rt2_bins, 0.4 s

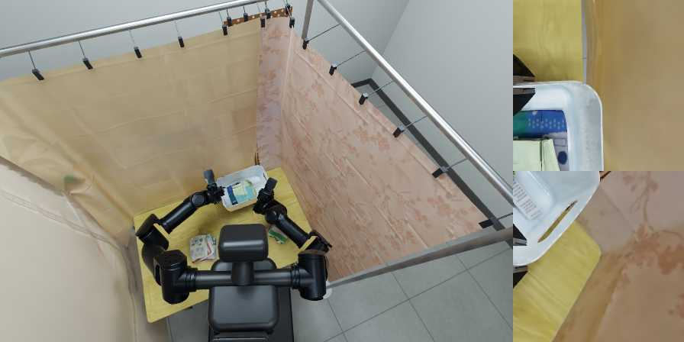R 514 -128 143, 66 -27 -70, -47 -87 -11, 20. L 508 165 147, 43 1 -90, 28 -95 12, 6. Camera -88 -40 1470, 49 -1 -87, -2 -100 0

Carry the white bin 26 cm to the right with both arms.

0 144 85 128 128 128 128 255 144 85 128 128 128 128 255
